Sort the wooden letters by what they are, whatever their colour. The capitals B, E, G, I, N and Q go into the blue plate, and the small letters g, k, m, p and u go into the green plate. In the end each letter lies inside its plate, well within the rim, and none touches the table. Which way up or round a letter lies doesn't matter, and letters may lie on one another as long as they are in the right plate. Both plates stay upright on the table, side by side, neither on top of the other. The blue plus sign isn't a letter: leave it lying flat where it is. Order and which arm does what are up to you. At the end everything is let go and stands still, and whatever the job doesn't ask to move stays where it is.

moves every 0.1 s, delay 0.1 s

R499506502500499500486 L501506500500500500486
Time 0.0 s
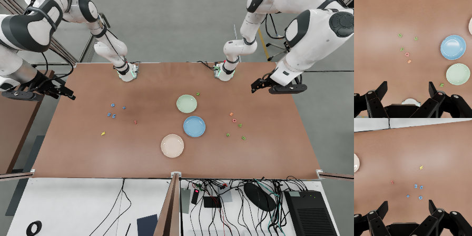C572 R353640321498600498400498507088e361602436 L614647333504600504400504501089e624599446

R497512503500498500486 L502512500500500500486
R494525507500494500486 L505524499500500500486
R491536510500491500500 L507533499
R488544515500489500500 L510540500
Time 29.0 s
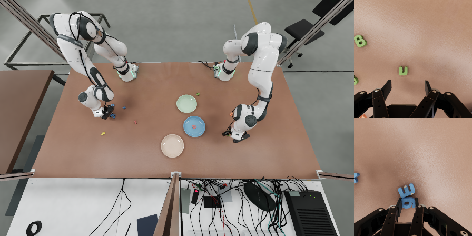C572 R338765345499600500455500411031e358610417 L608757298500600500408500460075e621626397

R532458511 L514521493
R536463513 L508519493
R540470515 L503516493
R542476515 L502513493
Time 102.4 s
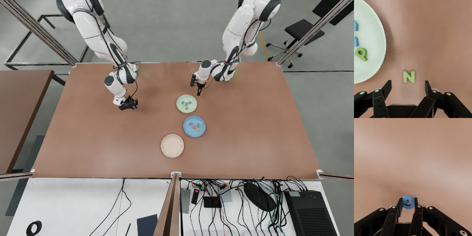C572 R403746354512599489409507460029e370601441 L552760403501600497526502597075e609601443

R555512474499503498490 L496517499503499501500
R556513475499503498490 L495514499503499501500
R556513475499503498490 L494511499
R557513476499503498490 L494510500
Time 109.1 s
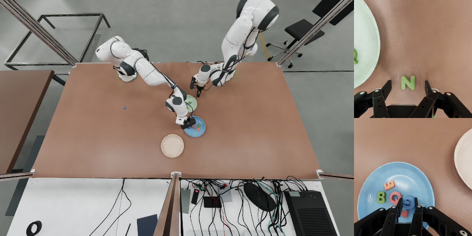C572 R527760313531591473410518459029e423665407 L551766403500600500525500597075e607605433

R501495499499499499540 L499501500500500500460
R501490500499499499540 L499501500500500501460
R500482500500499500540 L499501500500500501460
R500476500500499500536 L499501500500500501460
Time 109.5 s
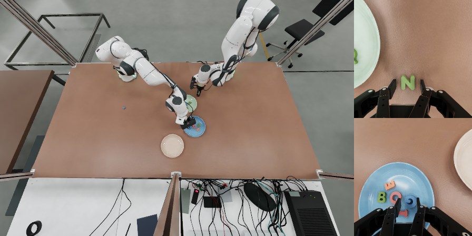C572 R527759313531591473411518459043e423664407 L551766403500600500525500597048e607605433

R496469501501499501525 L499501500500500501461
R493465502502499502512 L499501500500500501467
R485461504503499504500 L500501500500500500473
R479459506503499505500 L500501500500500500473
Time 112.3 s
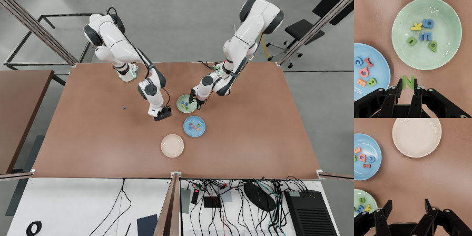C572 R470727329507600494408504462074e396617420 L545745354499600497524503597029e611607425

R465492503502498503500 L485516450503501499490
R465492504502498502500 L485520450503501499490
R465492504502498502500 L485525451503501499490
R466492502502499502500 L485527454503501499490
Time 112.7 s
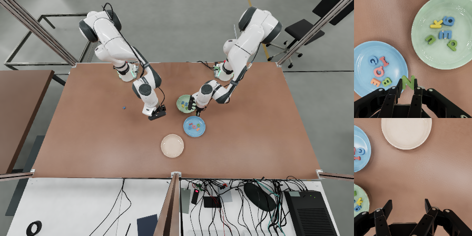C572 R459727331503600498407502462074e392613422 L542747340499600497524503597029e611613414

R476492500 L487524467503501499490
R477492499 L489526476503501498490
R478493499500498501500 L491526482503501498490
R477493499 L493525485502501498490
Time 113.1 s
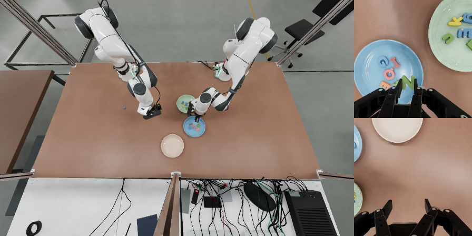C572 R450726334501600500407501462074e388611425 L540752330498600498524502597029e609620406

R479493498500498501500 L493524487502501498490
R484493496 L494521489502501498490
R491493494 L495520492
R496493493 L496519494
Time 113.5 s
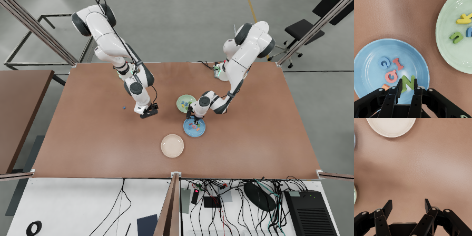C572 R444725336499600501408500462074e386609427 L539756327498600499524502597029e608624402

R499494492 L496519496
R500494491 L496519496
R501494491 L496517496
R501494490 L495517496
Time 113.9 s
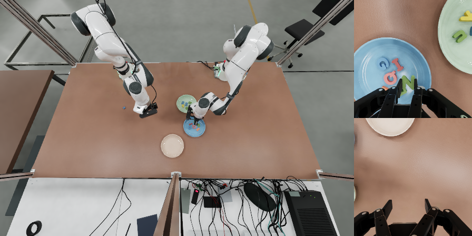C572 R443725336499600501408499462074e385608427 L539759327499600500524501597029e607625400

R501495491 L495517496
R502496492 L495515496
R504497494 L495513496
R505499496 L495512496
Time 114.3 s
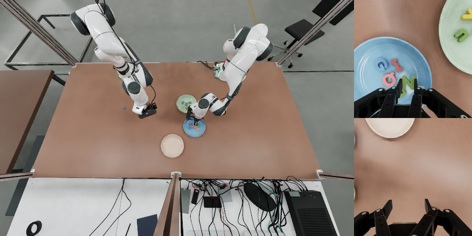C572 R442724334499600500408499461074e385608428 L539761327499600500524500597029e607627400

R505500498 L495511496
R504502499 L496510497
R503503500 L497507498
R502504500 L499504499
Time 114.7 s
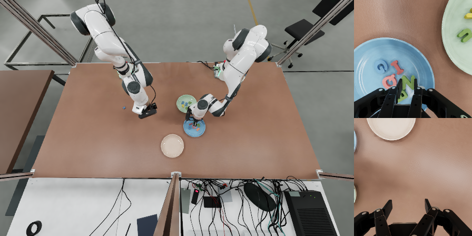C572 R443723334500600499408500460074e385608427 L538763326499600500525500597029e606628398

R502504499
R502503499 L502498500
R502501499 L502497501
R501500500 L502497502
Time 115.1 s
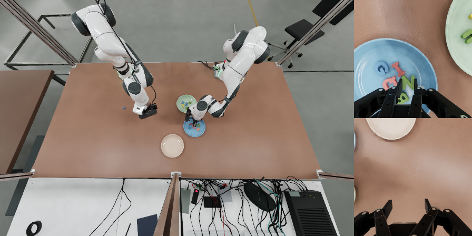C572 R443724333499600500408499460074e385609427 L538764326499600500525500597029e605630397

L502497502
L502497502
L501497502
L501497502
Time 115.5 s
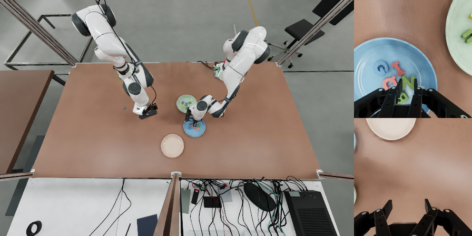C572 R444724333500600500408500461074e386609427 L538764326500600500525500597029e605630397

L501497502
L501492502500500500540
L501486502500500500540
L501476502500500500540
L501469503500500500536
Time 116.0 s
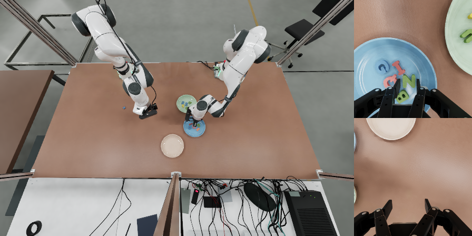C572 R444724333500600500408500461074e386609427 L538762325500600500525500597045e606629398

L502459504500498501523
L504452505501497501510
L508445508502495502500
L513442511502494502500
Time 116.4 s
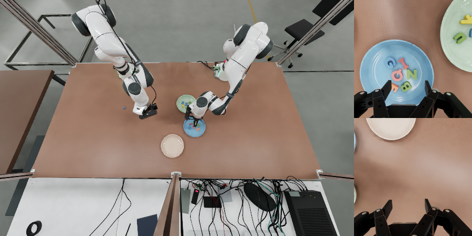C572 R444724333500600500408500461074e386609427 L538751324502600498524501597075e607623403

L522444514502494503500
L530448518502494503500
L532465520502496503500
L529480520502498502500
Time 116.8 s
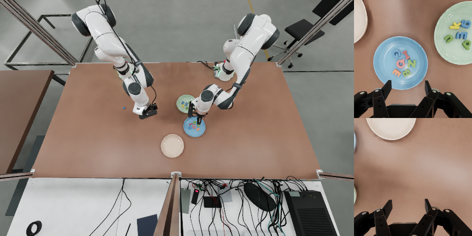C572 R444724333500600500408500461074e386609427 L543734325502600498517502599075e610615411

L523493519502499503500
L516499517503500503500
L511501514503501504500
L509500510502501504500
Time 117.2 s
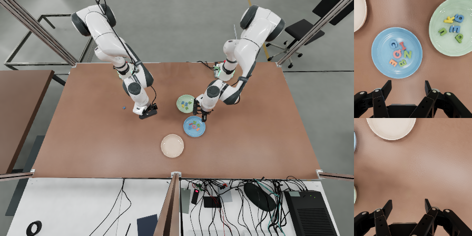C572 R444724333500600500408500461074e386609427 L551730329504600498514501599075e613611417

L508499509501501504500
L508498508501501504500
L507497509501501505500
L505497507501501505500
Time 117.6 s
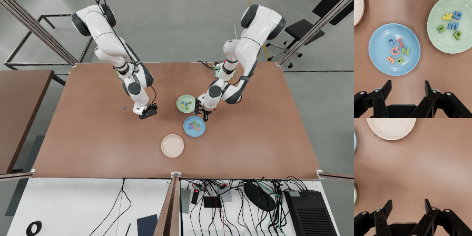C572 R444724333500600500408500461074e385609427 L554730330504600499513500599075e614610418

L502498506500502505500
L500499505500502504500
L498500505500502504500
L498500505501502504500
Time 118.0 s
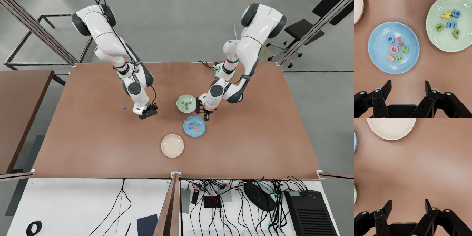C572 R444724333500600500408500461074e385609427 L556729330504600499513500599075e615609420

L498500504501502505500
L499499503500501504500
L501499502
hold
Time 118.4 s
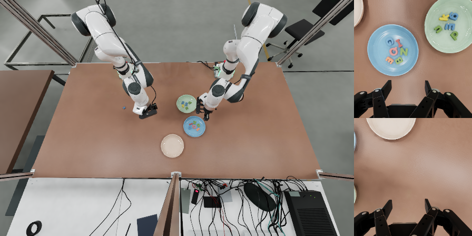C572 R443724334500600500408500461074e385609427 L555729331501600500514500599075e615608420

hold
hold
hold
hold
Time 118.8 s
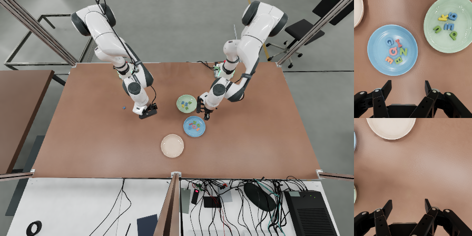C572 R443724334500600500408500461074e385609427 L555729332500600499514501599075e615608421

hold
hold
hold
hold
